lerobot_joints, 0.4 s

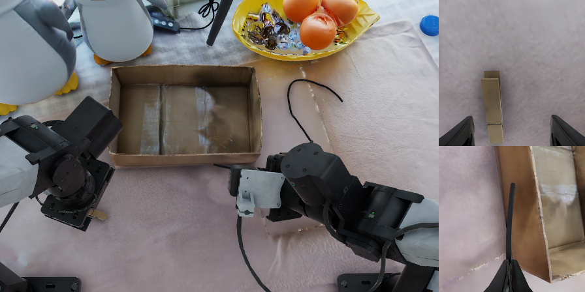R joints 53 69 23 1 6 -43, 196 -74 63, 49 50 -71, 85 -9 53, 3. L joints -34 78 37 -50 0 -103, 155 204 29, -1 0 -100, 94 -35 -1, 58. Camera -2 25 709, 36 -6 -93, -1 -100 5
{"right_j1.pos": 53.4, "right_j2.pos": 69.1, "right_j3.pos": 22.6, "right_j4.pos": 0.7, "right_j5.pos": 5.8, "right_j6.pos": -42.9, "right_grip.pos": 3, "left_j1.pos": -33.8, "left_j2.pos": 77.6, "left_j3.pos": 37.4, "left_j4.pos": -50.1, "left_j5.pos": 0.3, "left_j6.pos": -103.3, "left_grip.pos": 59}

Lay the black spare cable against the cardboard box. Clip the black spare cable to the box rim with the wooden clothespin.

{"right_j1.pos": 53.4, "right_j2.pos": 69.1, "right_j3.pos": 22.6, "right_j4.pos": 0.7, "right_j5.pos": 5.8, "right_j6.pos": -42.9, "right_grip.pos": 0, "left_j1.pos": -33.6, "left_j2.pos": 79.9, "left_j3.pos": 36.2, "left_j4.pos": -46.9, "left_j5.pos": 0.2, "left_j6.pos": -102.8, "left_grip.pos": 59}
